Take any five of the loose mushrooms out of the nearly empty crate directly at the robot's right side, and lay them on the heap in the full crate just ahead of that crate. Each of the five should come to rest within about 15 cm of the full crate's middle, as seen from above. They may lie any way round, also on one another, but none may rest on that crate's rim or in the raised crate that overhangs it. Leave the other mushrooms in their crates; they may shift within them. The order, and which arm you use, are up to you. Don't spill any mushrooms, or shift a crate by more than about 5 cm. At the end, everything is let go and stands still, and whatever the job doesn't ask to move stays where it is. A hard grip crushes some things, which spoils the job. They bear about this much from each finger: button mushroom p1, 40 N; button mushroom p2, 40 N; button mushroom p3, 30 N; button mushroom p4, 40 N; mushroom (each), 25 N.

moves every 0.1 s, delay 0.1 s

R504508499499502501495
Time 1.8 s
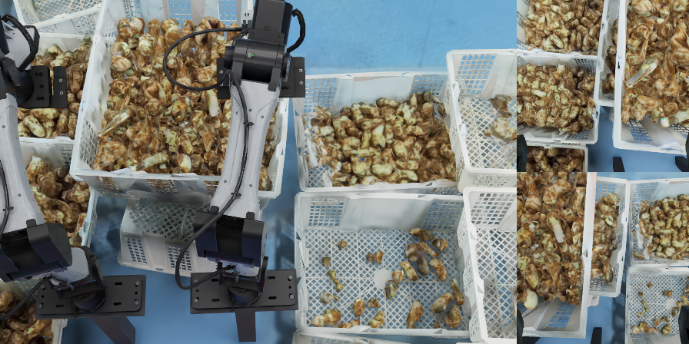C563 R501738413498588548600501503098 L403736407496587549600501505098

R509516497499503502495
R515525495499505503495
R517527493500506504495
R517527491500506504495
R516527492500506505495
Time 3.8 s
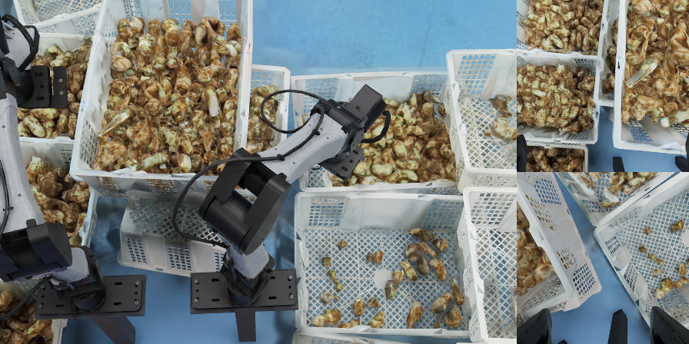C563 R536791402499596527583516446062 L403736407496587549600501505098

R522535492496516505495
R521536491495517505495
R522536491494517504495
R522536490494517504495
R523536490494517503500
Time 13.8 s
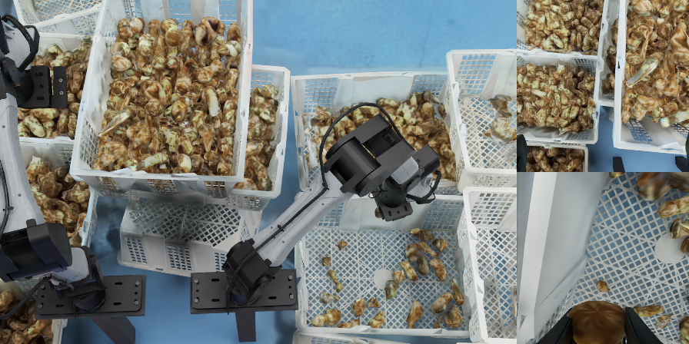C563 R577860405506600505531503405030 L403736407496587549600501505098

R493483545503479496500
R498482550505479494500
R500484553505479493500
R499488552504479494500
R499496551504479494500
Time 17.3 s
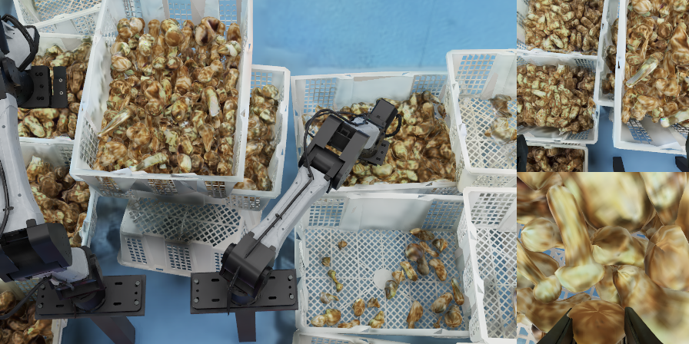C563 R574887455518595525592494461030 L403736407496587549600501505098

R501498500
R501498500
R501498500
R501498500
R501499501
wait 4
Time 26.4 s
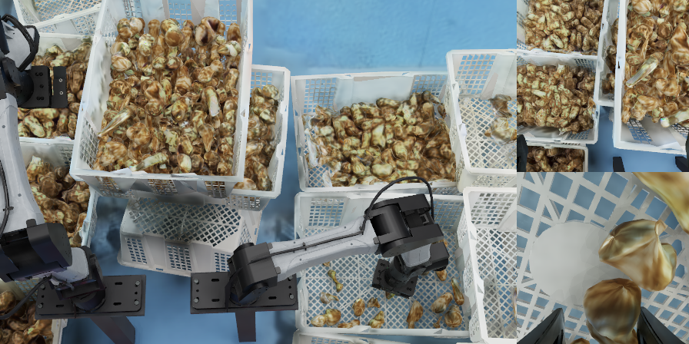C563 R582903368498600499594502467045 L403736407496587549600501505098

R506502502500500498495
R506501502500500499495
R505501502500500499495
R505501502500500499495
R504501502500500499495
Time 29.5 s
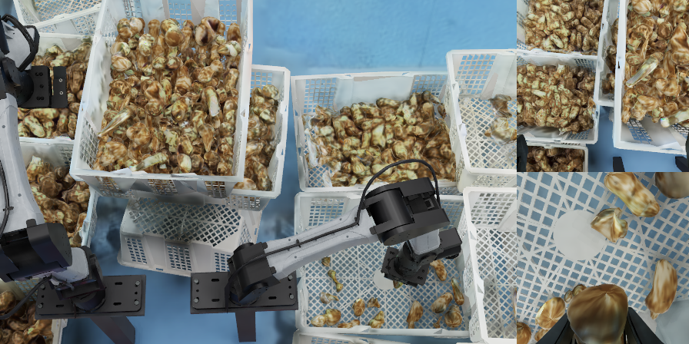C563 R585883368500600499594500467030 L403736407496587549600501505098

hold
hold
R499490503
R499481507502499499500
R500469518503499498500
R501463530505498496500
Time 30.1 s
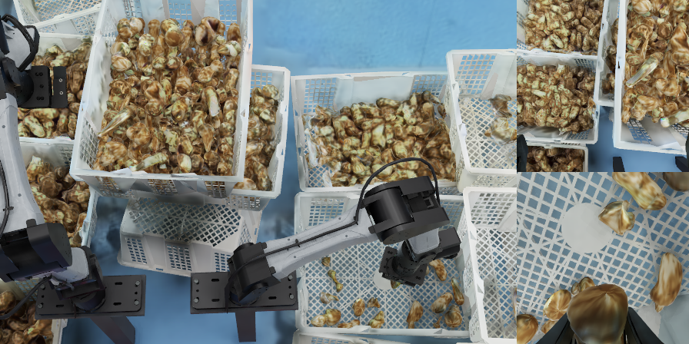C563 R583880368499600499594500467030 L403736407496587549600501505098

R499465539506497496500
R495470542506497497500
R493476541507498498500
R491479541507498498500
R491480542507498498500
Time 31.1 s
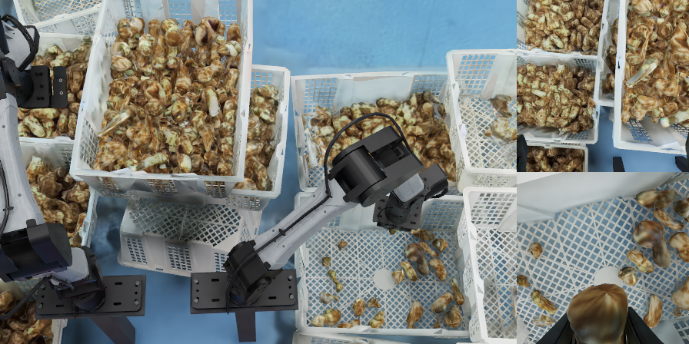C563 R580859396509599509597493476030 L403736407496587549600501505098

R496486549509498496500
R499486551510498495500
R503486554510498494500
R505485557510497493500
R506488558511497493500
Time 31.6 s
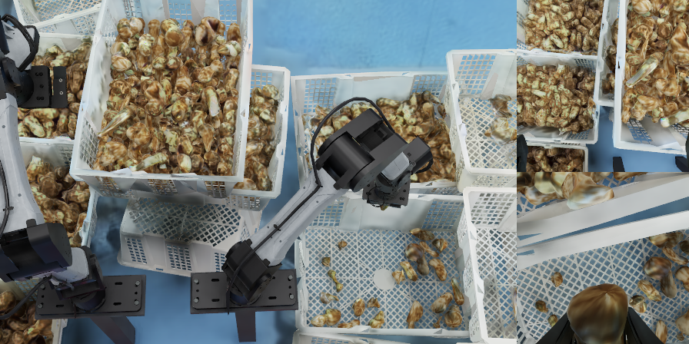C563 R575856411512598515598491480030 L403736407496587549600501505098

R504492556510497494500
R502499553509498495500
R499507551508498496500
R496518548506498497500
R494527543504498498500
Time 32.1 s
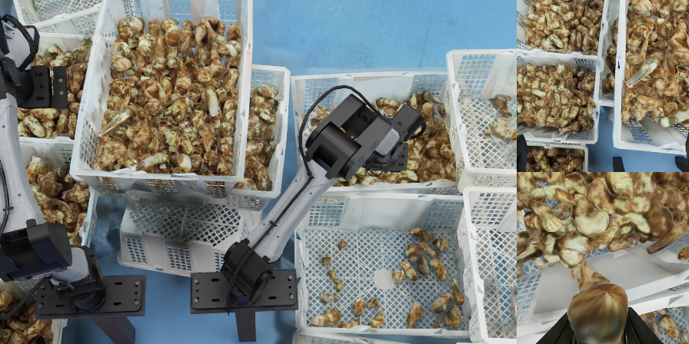C563 R577850433521594528597483483030 L403736407496587549600501505098

R495532540503498498500
R498533540504498497500
R500536537504498496500
R500539535503498496500
R499544530502498497500
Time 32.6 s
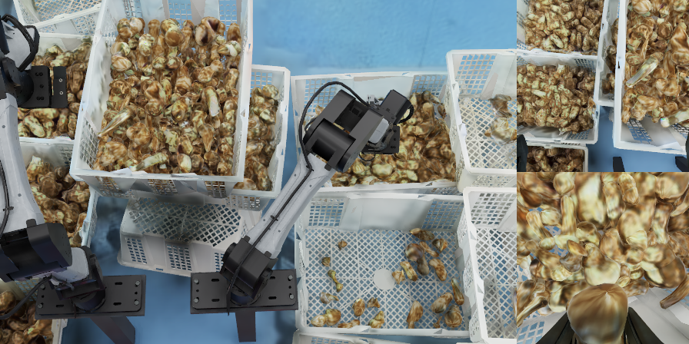C563 R577858449524591535597479486030 L403736407496587549600501505098

R499546528503498497500
R500546523503499497500
R500546519502499497500
R500544516
R499540513501499498500
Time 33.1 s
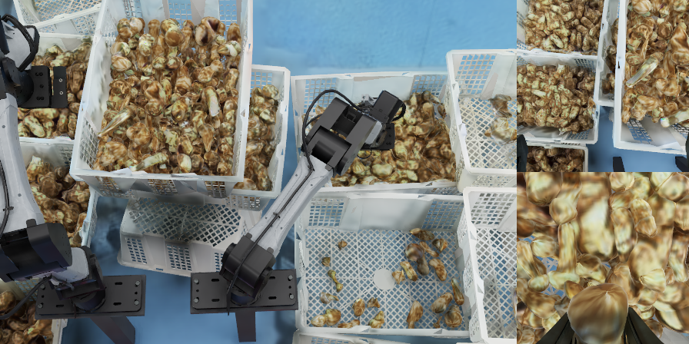C563 R578871459527588539596475488030 L403736407496587549600501505098

R497532508
R496530505
R496528505
R495529503500499500500
R493530500
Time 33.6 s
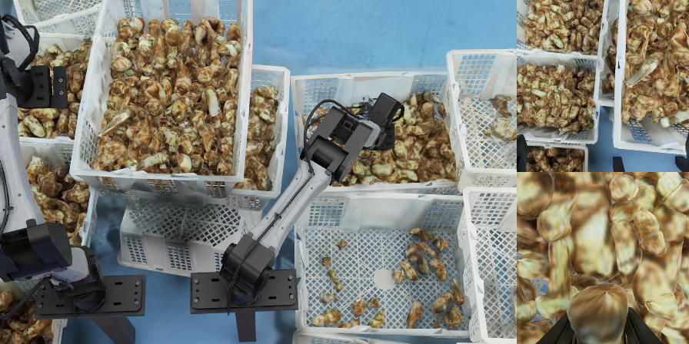C563 R580877463529587541596473488030 L403736407496587549600501505098

R492529500
R493527501
R492524500
R492524500
R492525500
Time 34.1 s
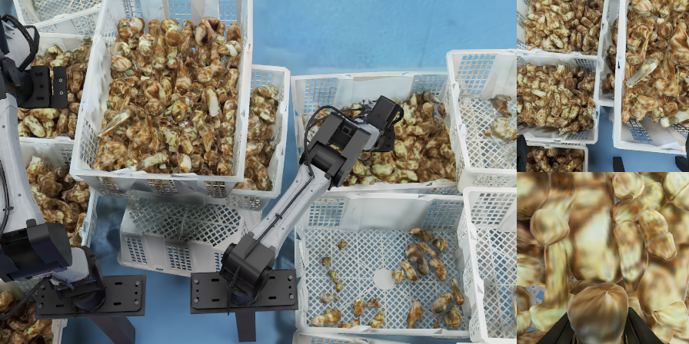C563 R581881464530586541596473488030 L403736407496587549600501505098

R491524499
R490522498
R490520497
R491519498
R491519498
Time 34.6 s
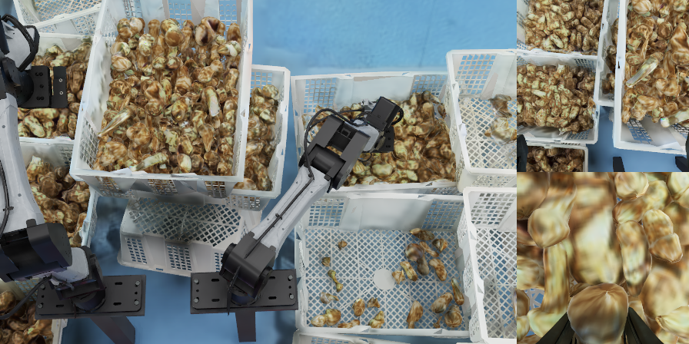C563 R581882464529586541596473488030 L403736407496587549600501505098

R491519498
R491517496
R494511497
R499502500
hold
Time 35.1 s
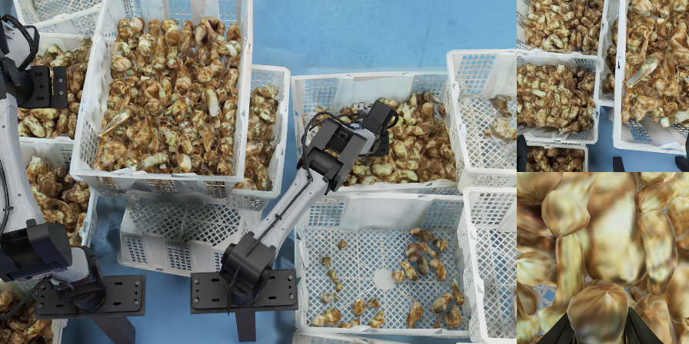C563 R578887464528587540596474489030 L403736407496587549600501505098

hold
R501500500500500500518
R501500500500500500518
R501500500500500500509
hold
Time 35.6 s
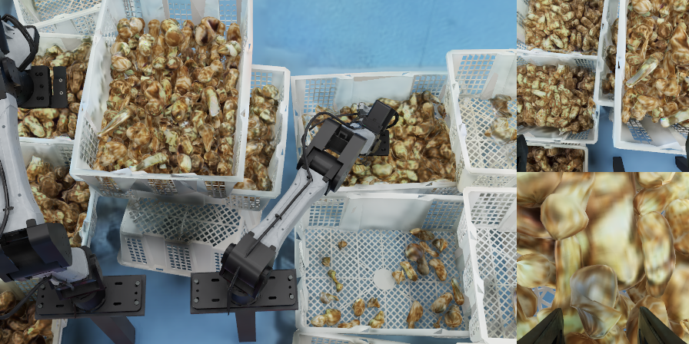C563 R578887464528587540596474489047 L403736407496587549600501505098

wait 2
R501488501501501500500
R502475501502503500500
R500461495501505502500
R502440496503508502500
R507423493505511502500
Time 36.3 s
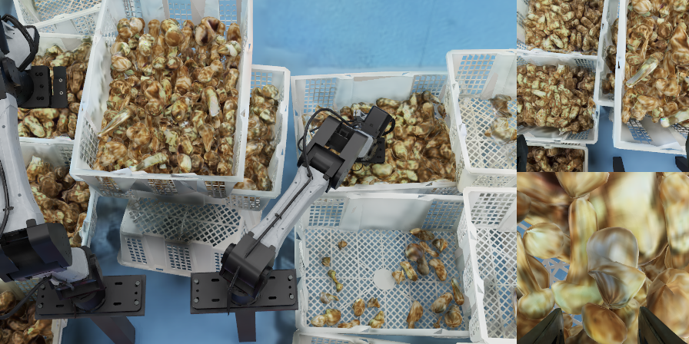C563 R575888458526590535597477488047 L403736407496587549600501505098

R507420486505514503500
R505432477504515504500
R506446470503515505500
R508457465502515505500
R508461464502515504500
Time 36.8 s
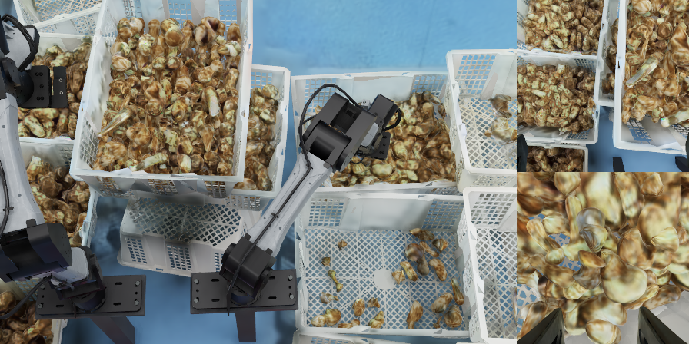C563 R573868449525592532595484473047 L403736407496587549600501505098

R509462464503515504500
R509463465504515503500
R511467464504515503500
R511471462503515503500
R510475462503514503500
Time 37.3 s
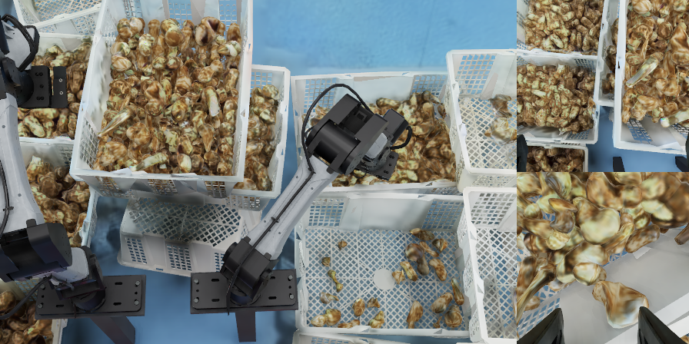C563 R574861432523594525589489456047 L403736407496587549600501505098

R509478462503514503500
R509481462504514503500
R509484463504514503500
R509487463504514503500
R509489463504514502500
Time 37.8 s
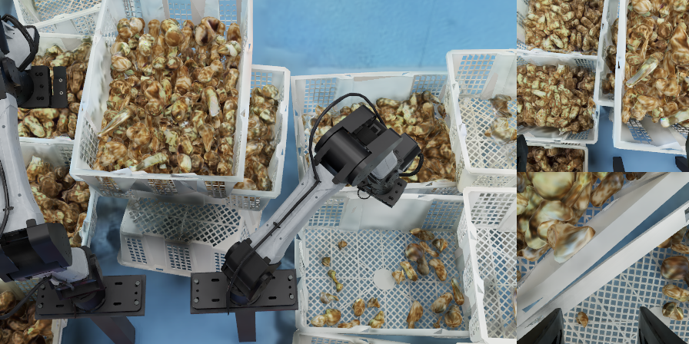C563 R577861414522596518580493440047 L403736407496587549600501505098

R509491463503513502500
R509492463503513502500
R510494465503512502500
R509497465503512502500
R509501466503511501500
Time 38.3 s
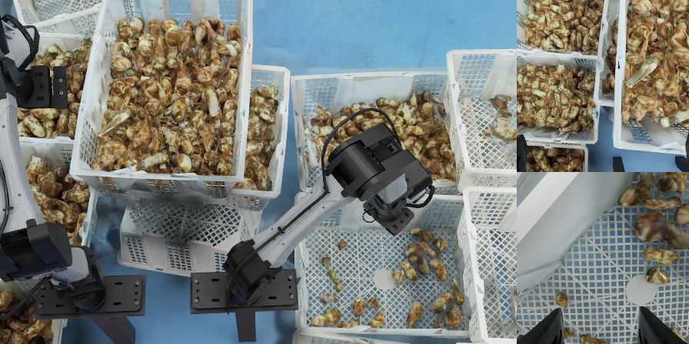C563 R580863398521597513567496426047 L403736407496587549600501505098

R507505464503511502500
R504511464502510503500
R501518462501510504500
R496524465501508504500
R496523471501506504500
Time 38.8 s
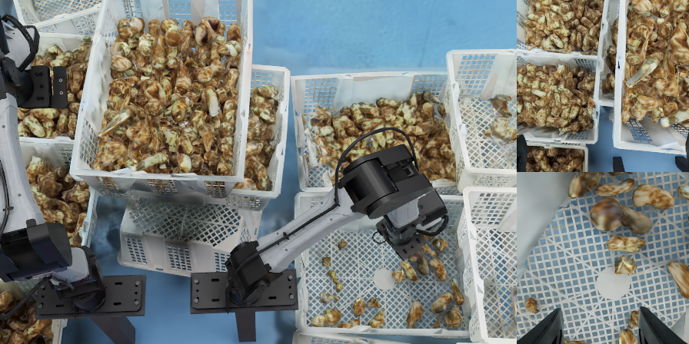C563 R586867384523597511555497417047 L403736407496587549600501505098

R496518478501505503500
R497510488501503502500
R501508493
R503508495
R501510494
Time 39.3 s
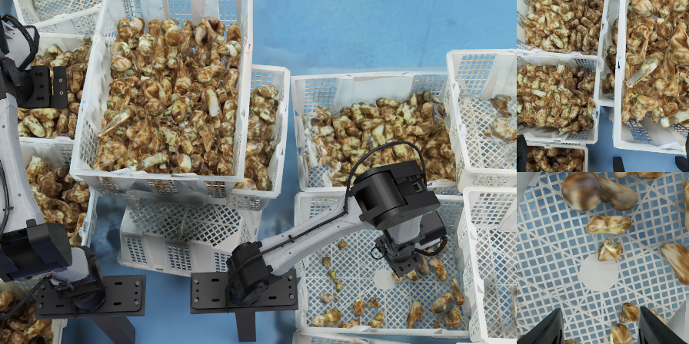C563 R585874377521597509550497414047 L403736407496587549600501505098

R499509494
R500507495502499501500
R501506496
R502506496
R500506496
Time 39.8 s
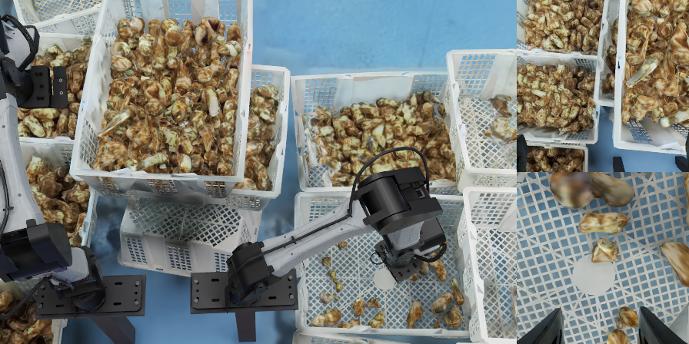C563 R585878375520598509549497413047 L403736407496587549600501505098

R499503497
hold
hold
hold
hold
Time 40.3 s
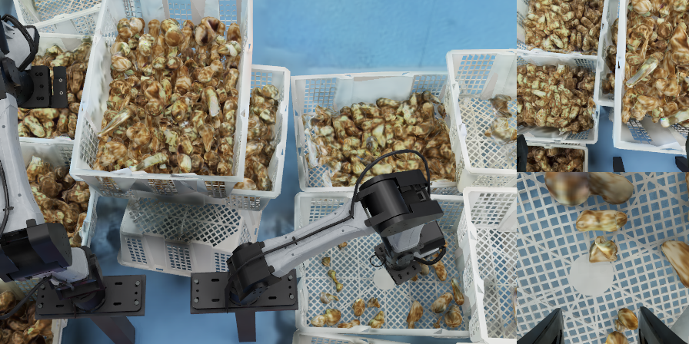C563 R585880374520598509550498413047 L403736407496587549600501505098

hold
hold
hold
hold
hold
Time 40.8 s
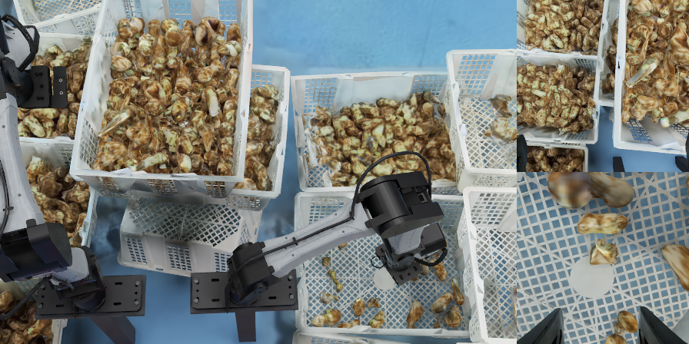C563 R586880374520597511550499414047 L403736407496587549600501505098

hold
hold
hold
hold
R502499500
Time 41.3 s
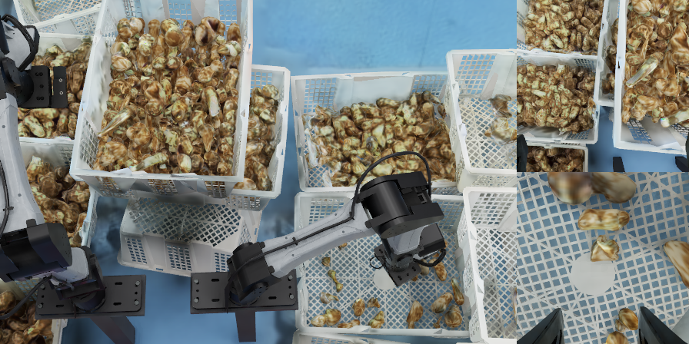C563 R585880374519597511551499414047 L403736407496587549600501505098

R502499500
R505507501500499500505
R507515501500498500505
R509526502500496500500
R506536502499494501500
R503539502499494502500
R503536503500494501500
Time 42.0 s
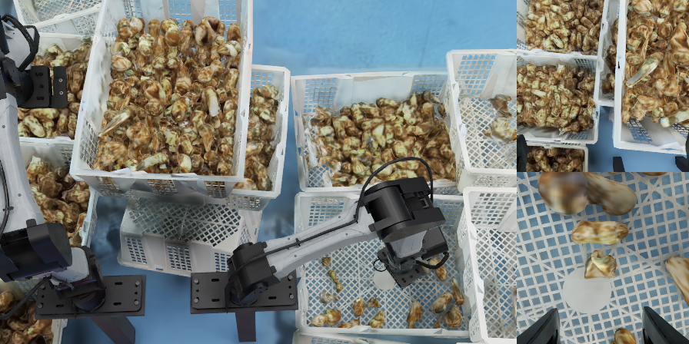C563 R588887374520597511553499415052 L403736407496587549600501505098

R503531504500496501500
R503529503
R503526503
R500525503
R498522502
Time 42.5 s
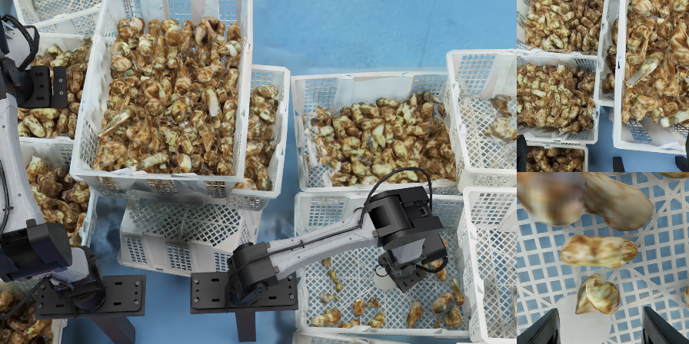C563 R591897376521597512556498417052 L403736407496587549600501505098

R497520502
R496517502500499502495
R496514502500499502495
R496511502500499502495
R495509502500499502495
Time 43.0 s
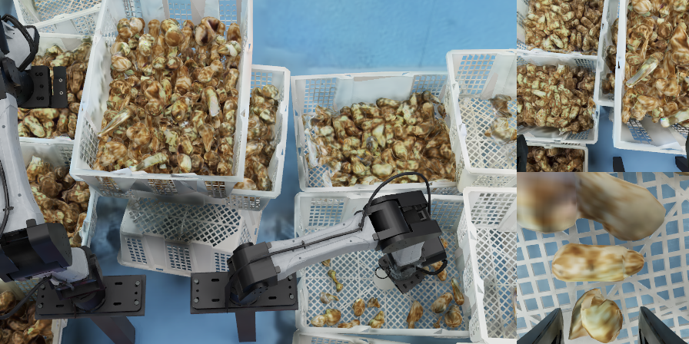C563 R592902376521597512556499417047 L403736407496587549600501505098

R495508502499499502495
R494508501499499502495
R494508501499499502495
R494506500499500502495
R497504500500500502495
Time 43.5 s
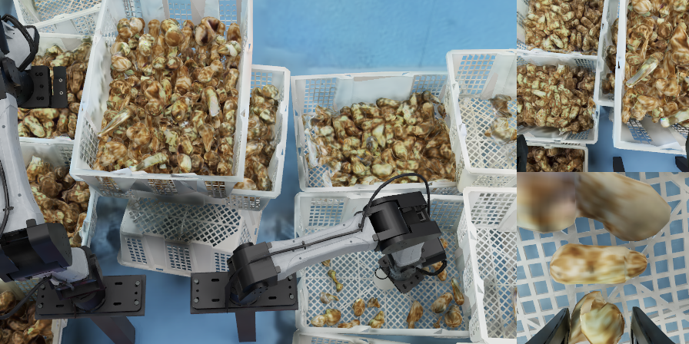C563 R591903376520597512556499417038 L403736407496587549600501505098

R500501501500500500495
R502500502500500499495
R501500501500500500495
R500500501500500500495
R500500501500500500495
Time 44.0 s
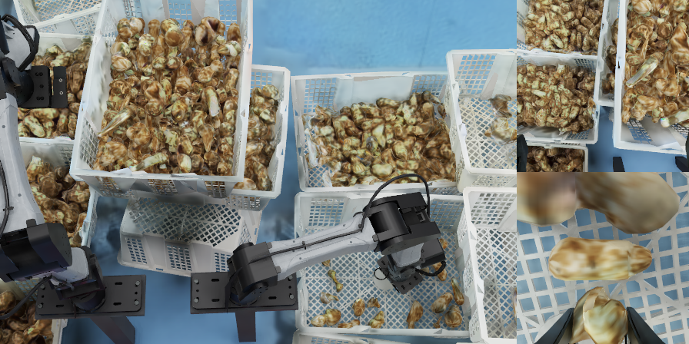C563 R591904376519598512556499417031 L403736407496587549600501505098

R499500501500500500495
R506492503501500498508
R512485504501500497500
R512474503501500496500
R512463503501500496500
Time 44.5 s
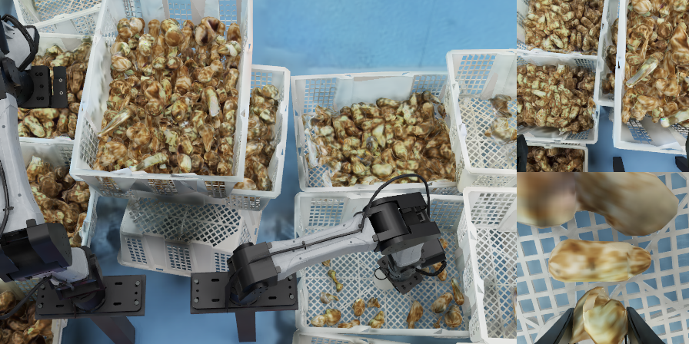C563 R590904376518598512556499417031 L403736407496587549600501505098

R508451501501500496500
R508444500502500495500
R502445497501500496500
R496450494501500498500
R499465496
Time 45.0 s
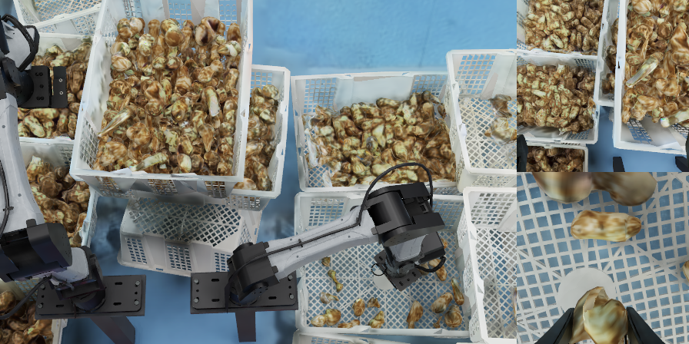C563 R586891374517598511556500417031 L403736407496587549600501505098

R506476499
R510483500501500497500
R511484500501500497500
R512483501501500497500
R511486501501500497500
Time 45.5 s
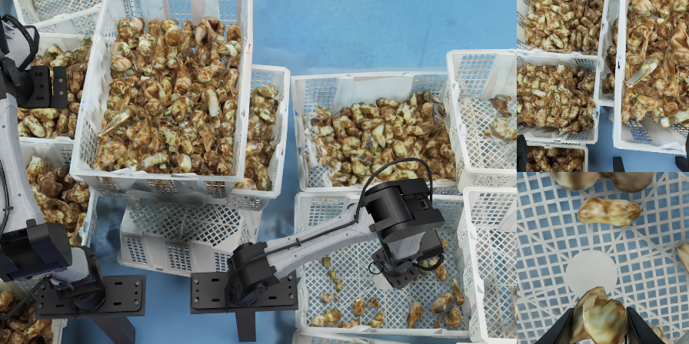C563 R584886373516598511557500418031 L403736407496587549600501505098

R507491500
R500497498
R497501498
R498501499
hold
